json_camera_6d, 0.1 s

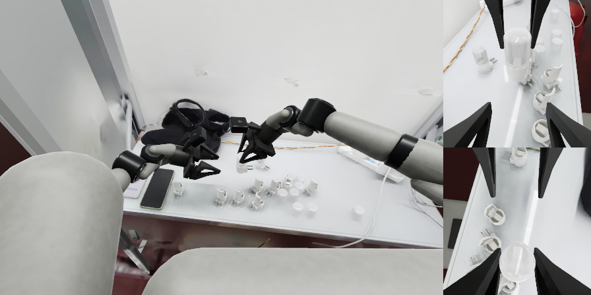R 61 26 648, -58 61 54, -11 -72 68, 31. L -18 50 660, 90 23 36, 9 72 -69, 53. Base. Camera 645, 1 -70 -72
{"right": {"position": [0.061, 0.026, 0.648], "rotation": [-0.808, -0.336, -0.484, -0.111, -0.720, 0.685], "gripper": 0.031}, "left": {"position": [-0.018, 0.050, 0.660], "rotation": [0.417, -0.657, -0.628, 0.090, 0.717, -0.691], "gripper": 0.053}, "base": [0.000, 0.000, 0.000]}

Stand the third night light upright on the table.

{"right": {"position": [0.061, 0.026, 0.648], "rotation": [-0.808, -0.336, -0.484, -0.110, -0.720, 0.685], "gripper": 0.020}, "left": {"position": [-0.018, 0.050, 0.660], "rotation": [0.415, -0.658, -0.628, 0.090, 0.717, -0.691], "gripper": 0.054}, "base": [0.000, 0.000, 0.000]}
